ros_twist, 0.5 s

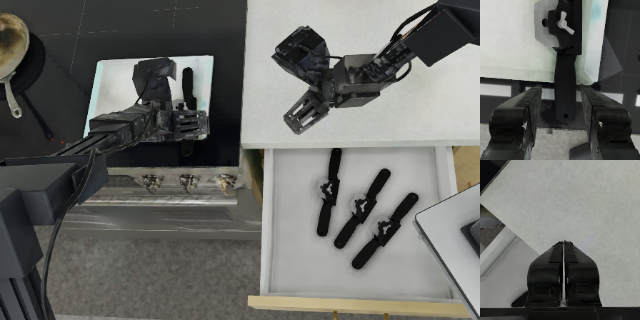R 357 -174 89, 47 8 -88, 24 -97 4, 0. L 448 68 36, 28 -14 -95, -38 -92 2, 40. Camera 2 3 850, 39 -2 -92, -42 -90 -16

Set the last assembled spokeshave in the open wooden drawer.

right_twist: {linear: {x: -0.025, y: -0.036, z: -0.010}, angular: {x: -0.09, y: -0.05, z: -0.14}}
right_gripper: {position: 0.000}
left_twist: {linear: {x: 0.000, y: 0.000, z: -0.013}, angular: {x: 0.02, y: 0.03, z: -0.01}}
left_gripper: {position: 0.041}
